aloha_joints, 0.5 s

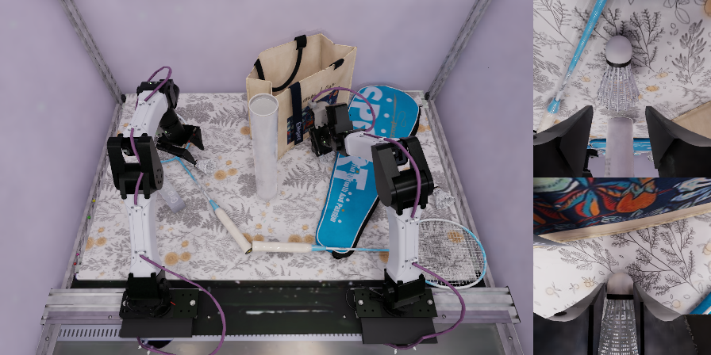R joints 15 125 81 -1 -9 -9, 507 -144 22, 62 33 -71, 47 -88 0, 29. L joints 0 140 127 -82 9 -66, 439 248 75, -8 -15 -98, 92 -40 -1, 52. Camera -178 9 961, 51 1 -86, 0 -100 -2
[-0.001, 2.436, 2.216, -1.436, 0.151, -1.152, 0.63, 0.268, 2.179, 1.406, -0.026, -0.162, -0.148, 0.35]

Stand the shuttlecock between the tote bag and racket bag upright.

[-0.001, 2.462, 2.075, -1.278, 0.147, -1.105, 0.63, 0.267, 2.162, 1.408, -0.044, -0.162, -0.149, 0.00]
